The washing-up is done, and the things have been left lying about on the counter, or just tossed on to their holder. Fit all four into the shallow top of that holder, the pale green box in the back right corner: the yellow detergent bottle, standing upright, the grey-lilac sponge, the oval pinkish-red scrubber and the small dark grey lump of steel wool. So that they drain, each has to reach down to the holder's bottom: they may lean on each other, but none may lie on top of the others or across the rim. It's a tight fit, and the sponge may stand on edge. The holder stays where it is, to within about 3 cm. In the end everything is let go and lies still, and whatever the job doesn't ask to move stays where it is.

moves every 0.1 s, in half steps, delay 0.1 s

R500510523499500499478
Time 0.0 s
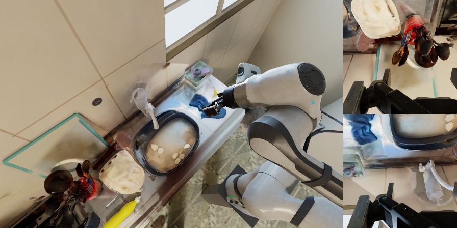C564 R537641331464587535427497431088e633604214 L430643229467587537427501432088e545603132

R501518542496500496478
R503534581493500493480
R505544613490498487500
R506552647488498483500
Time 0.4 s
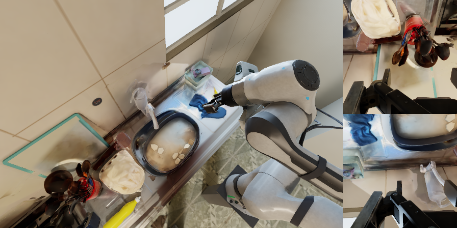C564 R537646336465588532427495431066e629598220 L430643229467587537427501432088e545603132

R506556670487500479500
R504560684487500476500
R500562688487498476500
R495562690488498478500
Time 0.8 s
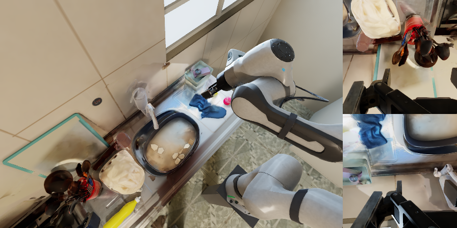C564 R540655358471592526427496432066e617585238 L430643229467587537427501432088e545603132

R492560687488498480500
R492560684488498483500
R490558681487498485500
R490558684488498486500
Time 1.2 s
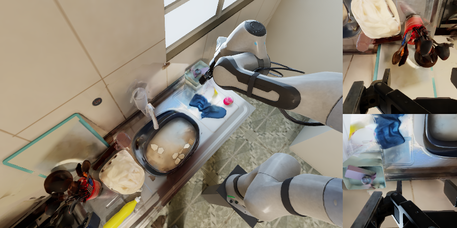C564 R541666383480596520427499432066e598578262 L430643229467587537427501432088e545603132

R490558684487498485500
R490558681486496483500
R490560681486496483500
R491562683486496483500
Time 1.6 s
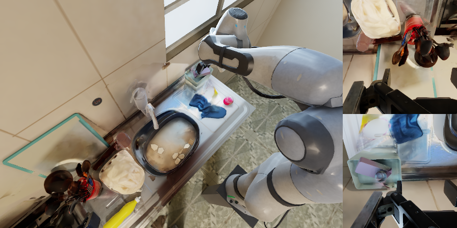C564 R541676406486598514427499432066e578583284 L430643229467587537427501432088e545603132

R497564683486498483500
R498574658487498485500
R494584633488496489500
R492584592491496495500
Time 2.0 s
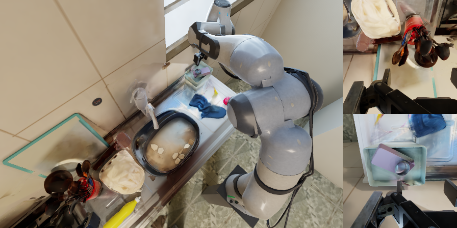C564 R543687428496600507427502432066e563597305 L430643229467587537427501432088e545603132

R491576558494496497500
R492552531
R490530516
R489506512
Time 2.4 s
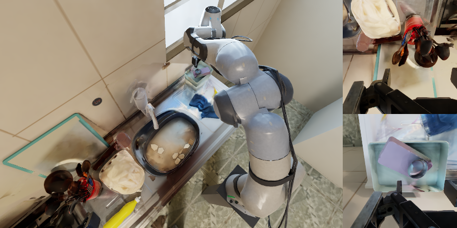C564 R543700434500600504428503431066e559607314 L430643229467587537427501432088e545603132

R490494513500498506500
R490490513500500506500
R492490511500500506500
R492492511500500506500
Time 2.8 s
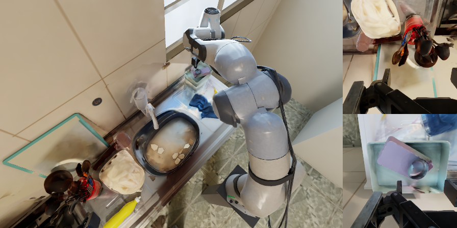C564 R543700434500600504428503431066e559608315 L430643229467587537427501432088e545603132

R492494509500500506500
R495496509
R496498504
hold
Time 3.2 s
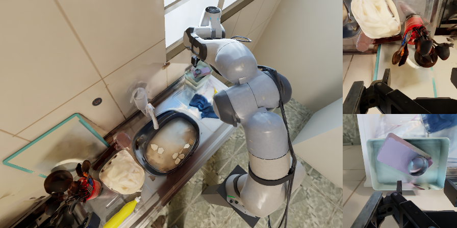C564 R542699435497600505427501431066e560608315 L430643229467587537427501432088e545603132

hold
hold
hold
hold
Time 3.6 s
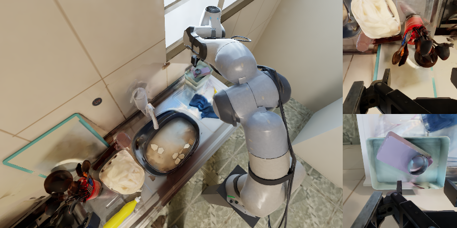C564 R542699435497600504428501431066e560609316 L430643229467587537427501432088e545603132

hold
R507518493
R511538488
R512554487
R512562487
R511558488
R507538490
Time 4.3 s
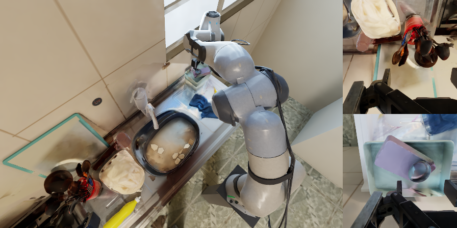C564 R543706434498600503428501431066e559610317 L430643229467587537427501432088e545603132

R504528493
R503522494
R501522496
R503524494
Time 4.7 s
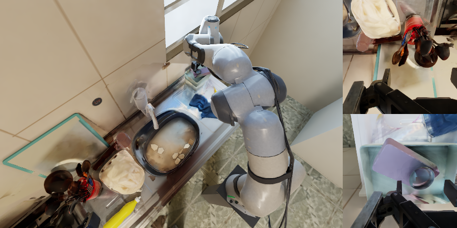C564 R543710434498600503428500431066e559611318 L430643229467587537427501432088e545603132

R503526494
R503526494
R503522494
R503516494
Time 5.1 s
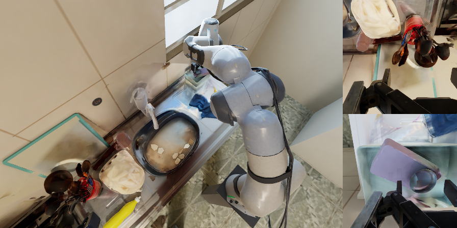C564 R543713434498600503428500431066e558612318 L430643229467587537427501432088e545603132

R503510494
R503506494
R503504494
R503502494
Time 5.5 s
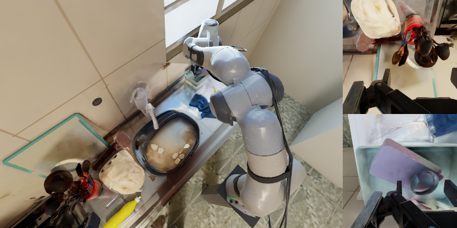C564 R543714434498600504428501431066e558612318 L430643229467587537427501432088e545603132

R501498493
R500494492
R498492493
R498492493
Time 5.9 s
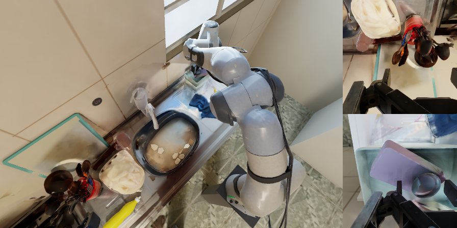C564 R544715434497600504428501431066e558612318 L430643229467587537427501432088e545603132

R498494496
hold
hold
hold
